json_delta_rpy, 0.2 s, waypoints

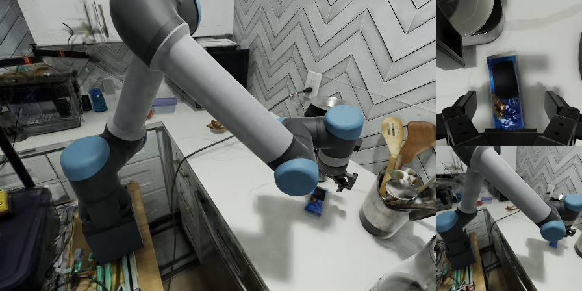R 634 -280 94, 36 15 -92, 39 -92 0, 70. Camera 98 -566 570, 39 73 -56, 89 -46 1

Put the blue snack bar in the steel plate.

{"arm": {"position": {"x": -7.7, "y": -0.3, "z": -16.1}, "rotation": {"roll": -0.4, "pitch": 1.4, "yaw": 2.6}}}
